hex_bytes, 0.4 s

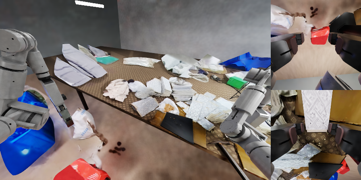R 704 665 387, 0 100 0, -37 0 -93, 101. L -437 496 371, 1 99 -10, 76 -8 -65, 102. Base. Camera 685, 0 58 82, 100 0 0

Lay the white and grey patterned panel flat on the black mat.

7E781082E7F57FE7FE31A800800800800800800000800800800
